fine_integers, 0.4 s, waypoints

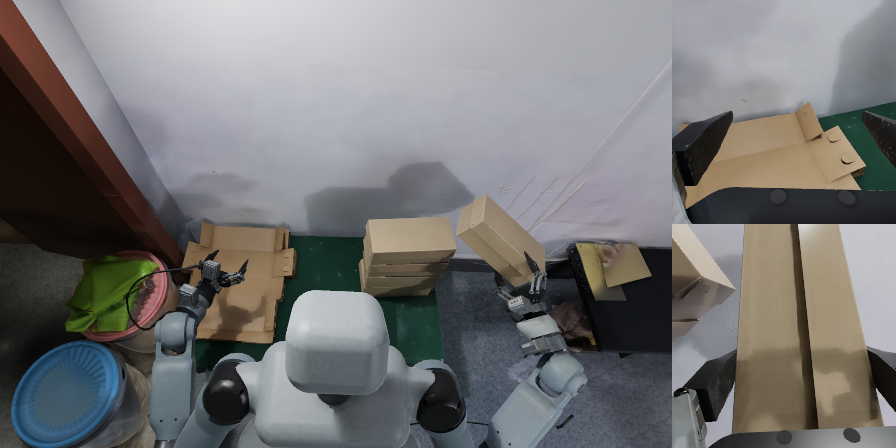R 350 -461 678, 95 27 13, 4 -55 83, 90. L 417 325 516, 92 -28 -29, -29 -96 1, 101. Camera -143 9 1606, 53 0 -85, 3 -100 2
34992,-46091,67842,14317,10535,19031,9047,41710,32500,51602,23574,-3432,17517,10140

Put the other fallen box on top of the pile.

36036,-41341,71584,12431,11508,19036,8417,41710,32500,51602,23574,-3432,17517,10140
